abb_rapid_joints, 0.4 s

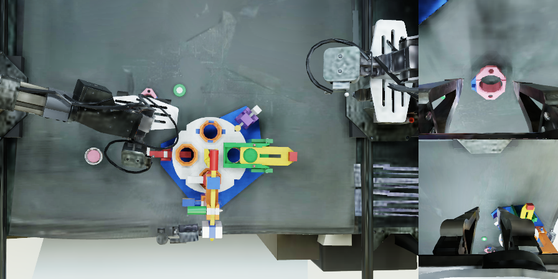R joints 1 -39 32 0 90 3, -6 -294 241, 0 9 -100, -100 2 0, 28. L joints -11 16 22 18 54 74, -16 95 39, 26 -3 -96, 13 99 0, 62. Camera -122 0 852, 3 -6 -100, 0 -100 6
T_ROB_R: MoveAbsJ [0.6,-38.6,31.8,0.3,90.2,2.5], vmax, fine, tool0;
T_ROB_R: g_MoveTo 27.7;
T_ROB_L: MoveAbsJ [-11.2,16.1,22.3,18.3,54.0,74.4], vmax, fine, tool0;
T_ROB_L: g_MoveTo 62.2;

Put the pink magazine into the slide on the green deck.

T_ROB_R: g_MoveTo 28.4;
T_ROB_L: MoveAbsJ [-10.5,17.7,23.0,18.8,51.9,73.5], vmax, fine, tool0;
T_ROB_L: g_MoveTo 63.2;
